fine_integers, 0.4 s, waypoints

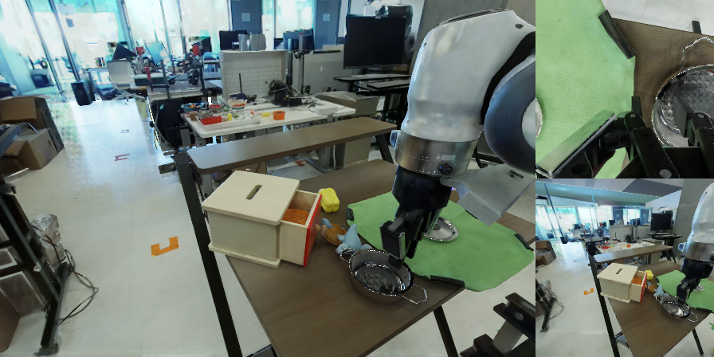R 500 130 43, 0 0 -100, -27 96 0, 36. Camera 268 455 369, 83 -30 -46, -36 -93 -3
50005,13049,4283,4353,-31072,8,3590

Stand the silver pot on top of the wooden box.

50966,13325,1883,4325,-31031,34,3585
